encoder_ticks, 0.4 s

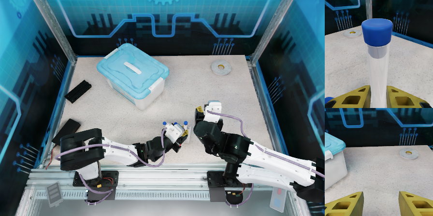R joints 65 46 41 -29 62 30, 223 -171 269, 97 -1 -25, 0 -100 1, 34. L joints -76 94 33 50 -27 -7, 178 -92 159, 66 -73 -17, -74 -67 2, 13. Camera -169 0 953, 50 0 -87, 0 -100 0
2793,2574,2520,1723,2758,2386,34,1183,3119,2422,2618,1737,1971,13

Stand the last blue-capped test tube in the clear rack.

2793,2574,2520,1723,2758,2386,34,1149,3195,2463,2600,1594,1926,0
